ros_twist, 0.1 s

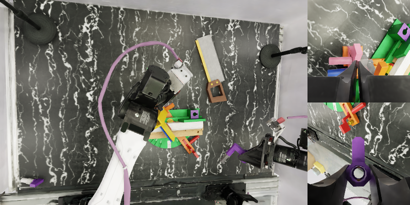R 241 -253 177, 6 59 -80, 3 -81 -59, 32. L 452 25 118, 23 -67 -70, -74 -59 32, 0. Camera 458 179 723, -6 -18 -98, 2 -98 18

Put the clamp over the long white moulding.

right_twist: {linear: {x: 0.054, y: 0.026, z: 0.012}, angular: {x: 0.11, y: -0.45, z: 0.52}}
right_gripper: {position: 0.000}
left_twist: {linear: {x: -0.013, y: -0.015, z: 0.014}, angular: {x: 0.04, y: -0.18, z: -0.26}}
left_gripper: {position: 0.000}
